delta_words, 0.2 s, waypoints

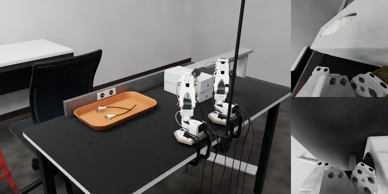R 409 575 1515, 9 92 37, -86 26 -44, 69. L 213 562 1440, 8 44 89, 70 61 -37, 88. Camera 636, 0 40 92, 100 0 0

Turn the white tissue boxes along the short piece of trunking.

R right 14 up 3 near 1 tipnear 1 cw 2 tipleft 1 close 4 L left 27 near 24 tipnear 1 ccw 2 close 1
